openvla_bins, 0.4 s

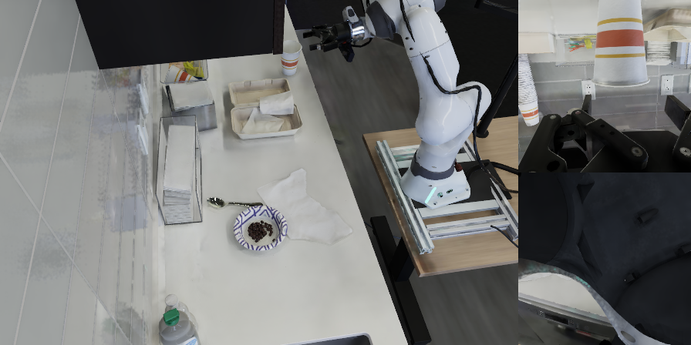R 180 -502 1690, -97 25 -4, 21 72 -66, 88. Camera 1284, 0 -64 -77

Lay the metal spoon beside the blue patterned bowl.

112 141 80 131 150 112 255
